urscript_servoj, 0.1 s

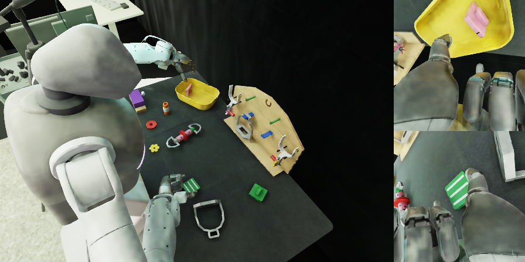R joints 8 -79 28 126 118 4 -11, 275 -174 63, 94 4 -33, 5 -100 1, 78, tips -60 -52 201, -59 -145 201, -27 -79 96, -7 -82 91, 12 -87 82. L joints 67 -59 23 76 -87 17 -27, 574 371 134, 10 -17 -98, 82 57 -1, 72, tips -60 54 197, -60 140 198, -26 79 97, -7 82 92, 11 86 82. Camera 86 -554 926, 32 54 -78, 86 -51 0
servoj([0.1333, -1.3707, 0.4949, 2.1985, 2.0602, 0.0751, -0.1875]) # right
rq_move(46) # right
set_thumb([-0.060, -0.052, 0.201]) # right
set_index([-0.059, -0.145, 0.201]) # right
set_middle([-0.027, -0.079, 0.096]) # right
set_ring([-0.007, -0.082, 0.091]) # right
set_little([0.012, -0.087, 0.082]) # right
servoj([1.1610, -1.0224, 0.4081, 1.3215, -1.5155, 0.2981, -0.4725]) # left
rq_move(63) # left
set_thumb([-0.060, 0.054, 0.197]) # left
set_index([-0.060, 0.140, 0.198]) # left
set_middle([-0.026, 0.079, 0.097]) # left
set_ring([-0.007, 0.082, 0.092]) # left
set_little([0.011, 0.086, 0.082]) # left

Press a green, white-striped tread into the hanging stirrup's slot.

servoj([0.0541, -1.4465, 0.4848, 2.2466, 2.0300, 0.1075, -0.2511]) # right
rq_move(40) # right
set_thumb([-0.060, -0.053, 0.201]) # right
rq_move(55) # left
